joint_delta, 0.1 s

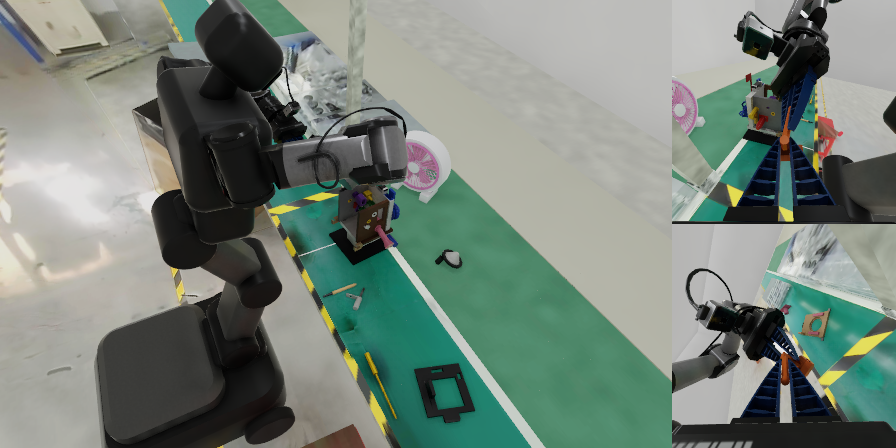R joints 77 -170 -61 -112 -53 -24 -3, 270 117 271, -13 91 -39, 51 -28 -82, 10. L joints 12 45 7 -115 -61 -69 -18, 268 140 249, 24 -94 -25, -95 -28 16, 11. Camera -130 -892 1081, 31 62 -73, 90 -43 1

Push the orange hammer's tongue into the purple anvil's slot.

R499499501501501498501490 L500500500500500500500489
